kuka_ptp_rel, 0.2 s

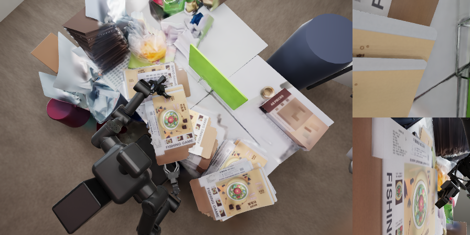R joints 49 -23 -2 -104 -8 -32 50, 158 -145 82, 46 86 -22, 88 -47 0, 81. L joints -19 20 7 -86 -3 59 -56, 528 300 83, 52 -54 -66, -40 -84 37, 91. Camera 253 -105 1484, 13 14 -98, 75 -66 0

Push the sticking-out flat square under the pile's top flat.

R: GRIP(81.4)
L: PTP_REL {A1 0.81, A2 0.93, A3 -0.74, A4 -1.17, A5 2.92, A6 0.57, A7 2.13}
L: GRIP(90.7)
